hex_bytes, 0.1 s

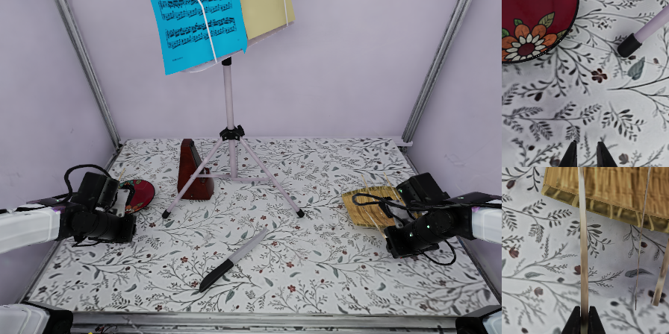R 337 603 396, -9 94 33, 98 3 19, 4. L -327 601 452, 8 86 50, 99 -3 -11, 17. Camera 663, -1 65 76, 100 2 0

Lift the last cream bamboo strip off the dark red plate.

80C80480E7F67FB81AFFF81B79F8108197F07C8D31
